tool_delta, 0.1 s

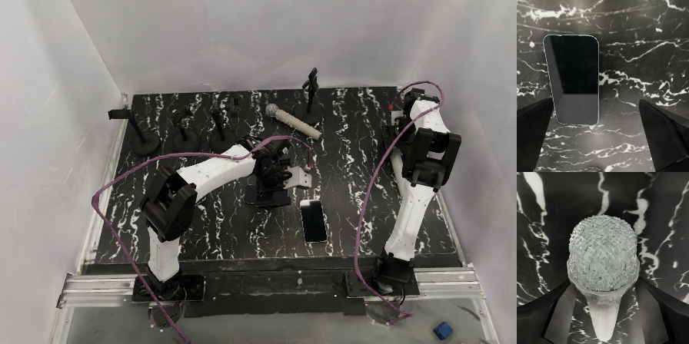R 463 942 613, 0 100 6, 100 0 2, 61. L 19 876 436, 37 93 -3, -7 0 -100, 90. Camera 962, -2 86 51, 100 2 0

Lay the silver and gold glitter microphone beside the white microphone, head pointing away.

R500499483500499500501 L500499500500500500501
